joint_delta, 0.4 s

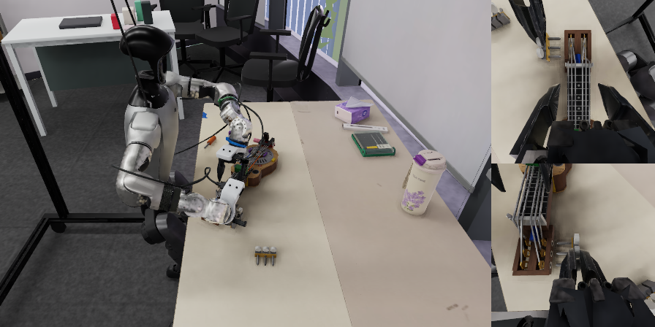R joints 0 -81 11 0 41 4 54, 242 -225 48, 32 64 -70, 89 -46 -1, 7. L joints -91 17 -74 5 -36 45 -52, 219 -112 81, -23 -44 -87, -89 46 0, 58. Camera 257 -963 768, 1 81 -59, 100 -2 0

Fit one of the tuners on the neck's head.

R500500500500500500500493 L520465483527511487521499
